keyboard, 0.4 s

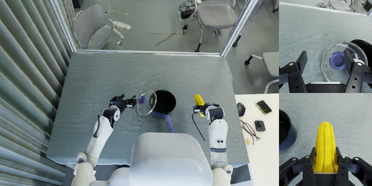R 352 1061 499, -2 81 58, 99 -6 12, 46. L -64 1050 558, 41 49 77, 91 -28 -30, 71. Camera 1227, 0 88 48, 100 0 0

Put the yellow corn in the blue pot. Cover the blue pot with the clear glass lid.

R> x45 L> d24 f34 s6 k2 q4 l19 z14
